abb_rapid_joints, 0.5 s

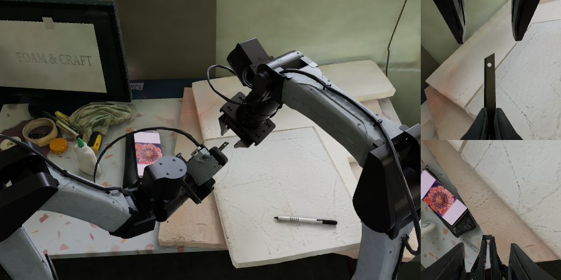R joints 36 102 99 -64 -10 73, 321 -44 195, 20 35 -91, -54 -74 -40, 36. L joints -55 91 32 44 -24 19, 298 3 141, 84 -49 -23, -54 -73 -42, 8. Camera -266 -30 844, 66 4 -75, 5 -100 0
T_ROB_R: MoveAbsJ [35.7,102.5,98.9,-64.4,-9.8,73.2], vmax, fine, tool0;
T_ROB_R: g_MoveTo 36.2;
T_ROB_L: MoveAbsJ [-55.0,91.4,32.2,44.1,-24.4,19.5], vmax, fine, tool0;
T_ROB_L: g_MoveTo 8.0;

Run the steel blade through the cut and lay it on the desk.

T_ROB_R: MoveAbsJ [35.8,102.6,98.8,-64.3,-10.1,73.3], vmax, fine, tool0;
T_ROB_R: g_MoveTo 35.7;
T_ROB_L: MoveAbsJ [-54.9,90.9,32.0,44.3,-24.4,19.4], vmax, fine, tool0;
T_ROB_L: g_MoveTo 0.0;
